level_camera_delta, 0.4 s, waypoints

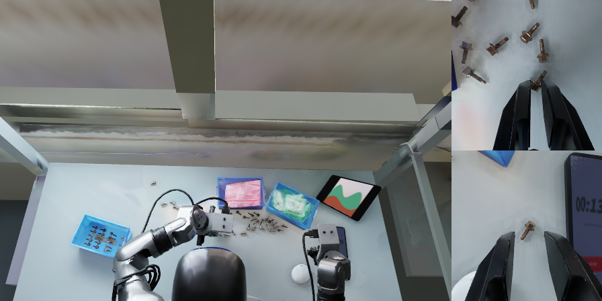R 283 1001 187, -3 91 42, 100 1 3, 25. L -8 1019 243, 42 91 -4, -11 1 -99, 9. Camera 1031, 2 89 45, 100 -2 0

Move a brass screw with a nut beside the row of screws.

R500508505500499500499 L500500500500500500491
